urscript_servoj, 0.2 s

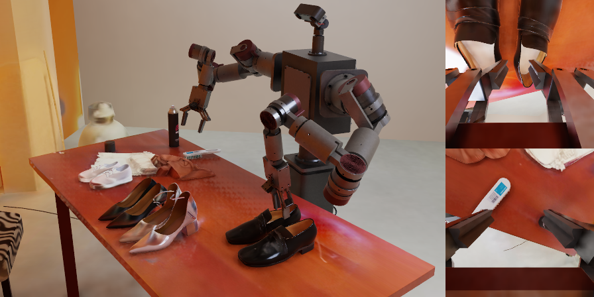R joints 134 -27 -88 -123 83 130 11, 309 -475 115, 28 -2 -96, 63 -75 20, 82. L joints 33 40 -52 -105 -97 110 -73, 272 391 109, -25 -22 -94, 14 -97 19, 37. Camera 942 1676 840, -32 -88 -34, -94 34 0
servoj([2.3457, -0.4718, -1.5343, -2.1460, 1.4501, 2.2740, 0.1968]) # right
rq_move(2) # right
servoj([0.5734, 0.7017, -0.8993, -1.8299, -1.6950, 1.9162, -1.2785]) # left
rq_move(139) # left

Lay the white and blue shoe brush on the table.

servoj([2.3493, -0.4789, -1.5393, -2.1482, 1.4467, 2.2760, 0.2010]) # right
servoj([0.5267, 0.7007, -0.9028, -1.8114, -1.7232, 1.9510, -1.3003]) # left
rq_move(135) # left
